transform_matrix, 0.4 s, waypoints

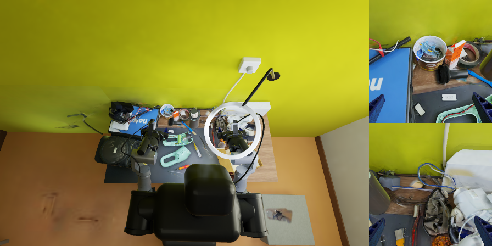R 443 -225 251, 82 11 -57, 12 -99 -1, 103. L 442 218 241, 81 -13 -57, -15 -99 2, 103. Camera 61 57 1308, 36 -1 -93, 2 -100 1
right matrix: 0.563 0.124 0.817 0.443 0.065 -0.992 0.106 -0.225 0.824 -0.007 -0.566 0.251; gripper: 0.103
left matrix: 0.561 -0.153 0.814 0.442 -0.074 -0.988 -0.135 0.218 0.825 0.015 -0.565 0.241; gripper: 0.103

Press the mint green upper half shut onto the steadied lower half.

right matrix: 0.721 0.134 0.680 0.437 0.092 -0.991 0.097 -0.206 0.687 -0.008 -0.727 0.243; gripper: 0.050
left matrix: 0.720 -0.088 0.688 0.436 -0.047 -0.996 -0.079 0.211 0.692 0.025 -0.721 0.237; gripper: 0.094
